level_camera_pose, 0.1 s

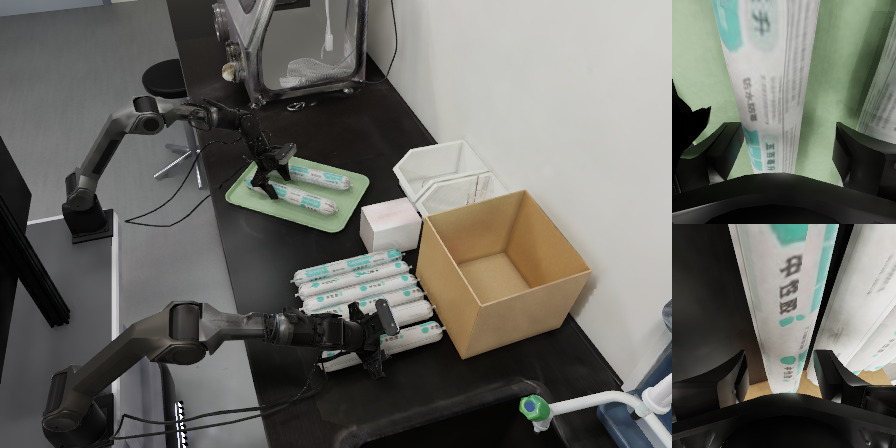R 101 994 638, 52 75 40, -29 -28 91, 52. L -162 1007 1180, 37 91 -17, 42 0 91, 68. Camera 1039, 0 70 71, 100 0 0
R525748410552575540471472591052 L460752545537591483542500591068

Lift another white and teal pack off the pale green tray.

R525748411543570557471451582055 L461755543537591483543499590067
